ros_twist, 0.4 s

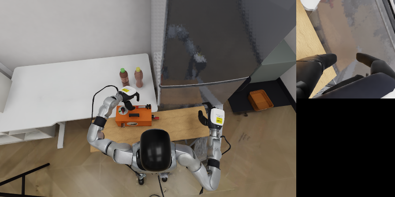R 283 -313 221, 77 38 -51, 63 -35 69, 39, tips -19 97 189, -20 149 198, -18 101 111, -37 101 107, -57 105 101. L 348 100 174, -20 -41 -89, 90 -44 0, 45, tips 10 92 193, 11 153 198, 12 102 112, 31 108 109, 50 113 101. Camera -112 24 1120, 46 -1 -89, -3 -100 -1

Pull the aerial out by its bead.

right_twist: {linear: {x: 0.000, y: 0.000, z: 0.000}, angular: {x: 0.00, y: 0.00, z: 0.00}}
right_gripper: {position: 0.046}
right_thumb: {thumb_x: 0.000, thumb_y: 0.000, thumb_z: 0.000}
right_index: {index_x: 0.000, index_y: 0.000, index_z: 0.000}
right_middle: {middle_x: 0.000, middle_y: 0.000, middle_z: 0.000}
right_ring: {ring_x: 0.000, ring_y: 0.000, ring_z: 0.000}
right_little: {little_x: 0.000, little_y: 0.000, little_z: 0.000}
left_twist: {linear: {x: -0.002, y: -0.005, z: -0.031}, angular: {x: -0.09, y: 0.08, z: 0.07}}
left_gripper: {position: 0.053}
left_thumb: {thumb_x: 0.000, thumb_y: 0.000, thumb_z: 0.000}
left_index: {index_x: 0.000, index_y: 0.000, index_z: 0.000}
left_middle: {middle_x: 0.000, middle_y: 0.000, middle_z: 0.000}
left_ring: {ring_x: 0.000, ring_y: 0.000, ring_z: 0.000}
left_little: {little_x: 0.000, little_y: 0.000, little_z: 0.000}
